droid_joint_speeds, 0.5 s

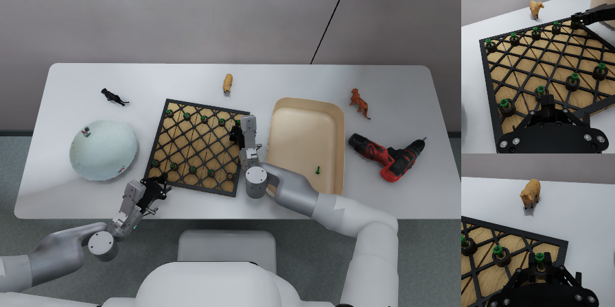R joints 44 31 -81 -98 67 2 -56, 533 -49 52, 91 16 -39, 17 -98 0, 12. L joints -63 84 126 -126 -50 -28 30, 341 190 76, 82 -48 -31, -50 -86 0, 0. Camera 138 -9 909, 32 -1 -95, 0 -100 1

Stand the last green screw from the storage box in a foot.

[0.00, 0.01, 0.00, -0.01, 0.00, -0.01, 0.00, 0.62, 0.00, 0.00, 0.00, 0.00, 0.00, 0.00, 0.00, 1.00]
